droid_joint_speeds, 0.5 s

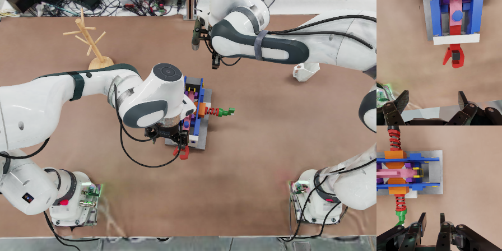R joints 34 15 10 -99 -3 114 -36, 460 -91 274, -2 -2 -100, 99 -15 -1, 25. L joints -40 -8 -28 -132 -16 113 -47, 126 101 251, -23 10 -97, -22 -97 -4, 85. Camera -86 22 1039, 34 0 -94, -1 -100 0

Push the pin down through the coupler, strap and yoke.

[0.00, 0.00, 0.00, 0.00, 0.00, 0.00, 0.00, 0.00, 0.00, 0.00, 0.00, 0.00, 0.00, 0.00, 0.00, 0.01]
